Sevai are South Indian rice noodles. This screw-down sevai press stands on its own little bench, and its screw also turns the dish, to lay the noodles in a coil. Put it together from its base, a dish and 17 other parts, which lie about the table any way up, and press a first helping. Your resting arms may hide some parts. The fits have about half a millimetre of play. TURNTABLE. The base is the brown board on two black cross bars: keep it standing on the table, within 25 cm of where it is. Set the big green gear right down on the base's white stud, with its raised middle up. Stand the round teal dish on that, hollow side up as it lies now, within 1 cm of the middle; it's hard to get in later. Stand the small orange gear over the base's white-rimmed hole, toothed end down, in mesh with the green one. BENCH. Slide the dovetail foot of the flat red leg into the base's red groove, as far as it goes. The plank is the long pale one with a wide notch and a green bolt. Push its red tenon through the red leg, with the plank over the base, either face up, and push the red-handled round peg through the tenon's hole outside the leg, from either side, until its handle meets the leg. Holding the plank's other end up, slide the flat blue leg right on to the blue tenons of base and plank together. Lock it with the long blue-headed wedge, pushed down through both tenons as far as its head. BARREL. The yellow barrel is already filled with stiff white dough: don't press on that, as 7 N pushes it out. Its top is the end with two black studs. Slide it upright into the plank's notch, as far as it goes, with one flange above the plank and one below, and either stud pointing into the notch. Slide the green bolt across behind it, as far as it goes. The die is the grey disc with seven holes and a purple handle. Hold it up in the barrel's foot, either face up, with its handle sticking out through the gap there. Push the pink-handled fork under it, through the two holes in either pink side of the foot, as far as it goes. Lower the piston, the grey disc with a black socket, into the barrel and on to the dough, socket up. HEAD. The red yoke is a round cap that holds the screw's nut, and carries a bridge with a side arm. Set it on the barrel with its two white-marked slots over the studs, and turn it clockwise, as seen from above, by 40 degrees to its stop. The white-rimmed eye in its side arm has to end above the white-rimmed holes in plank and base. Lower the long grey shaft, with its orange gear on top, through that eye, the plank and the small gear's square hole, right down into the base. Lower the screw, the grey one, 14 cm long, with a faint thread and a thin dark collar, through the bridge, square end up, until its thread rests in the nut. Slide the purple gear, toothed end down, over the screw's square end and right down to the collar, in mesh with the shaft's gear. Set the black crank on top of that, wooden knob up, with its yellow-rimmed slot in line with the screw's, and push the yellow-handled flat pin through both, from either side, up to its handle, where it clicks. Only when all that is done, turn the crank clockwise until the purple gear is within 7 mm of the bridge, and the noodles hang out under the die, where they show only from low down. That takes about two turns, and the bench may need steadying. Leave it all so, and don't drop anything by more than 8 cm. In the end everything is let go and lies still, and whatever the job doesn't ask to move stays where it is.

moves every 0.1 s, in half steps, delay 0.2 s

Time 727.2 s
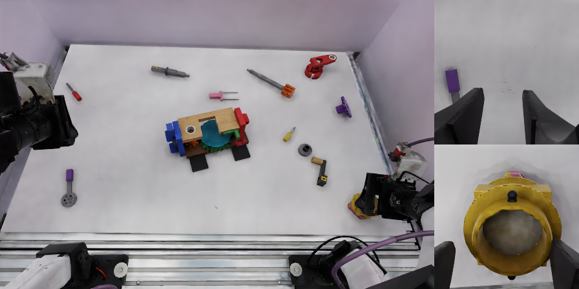C563 R608662293502587549600503491063 L419624322494572569600500509028

R516498504501504496500
R516498506501504494500
R514498505501504496500
R511498503
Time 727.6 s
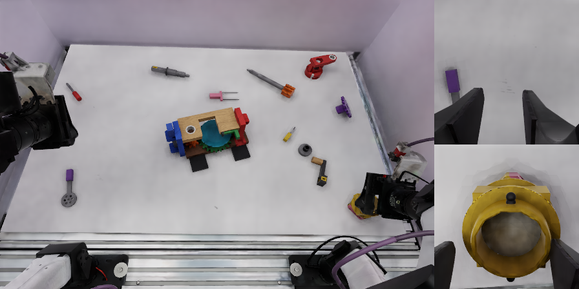C563 R608662294503587549600502491063 L419624322494572569600500509028

R507498502
R504498501
hold
hold
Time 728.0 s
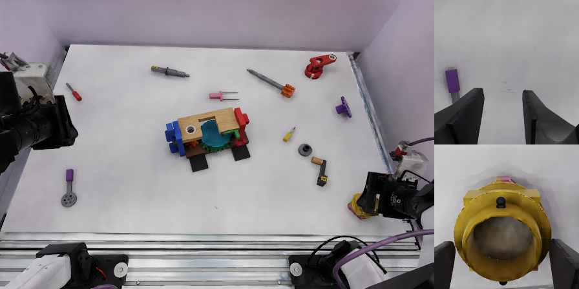C563 R610662294505587549599501489063 L419624322494572569600500509028

hold
R500498500500500500460
R500498500500500500460
R500498500500500500460
R500498500500500500460
